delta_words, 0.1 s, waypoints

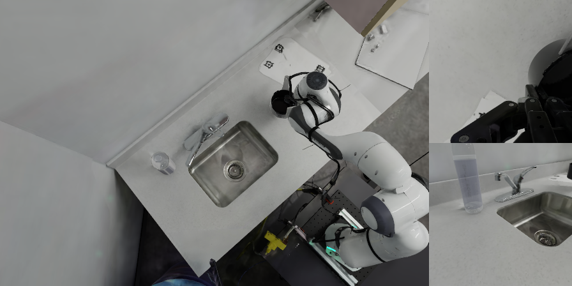R 357 1305 451, 6 99 9, -99 4 16, 6. Camera 1437, 0 98 21, 100 0 0

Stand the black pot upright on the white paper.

R right 33 down 3 away 97 tipnear 1 ccw 2 tipleft 2 close 5
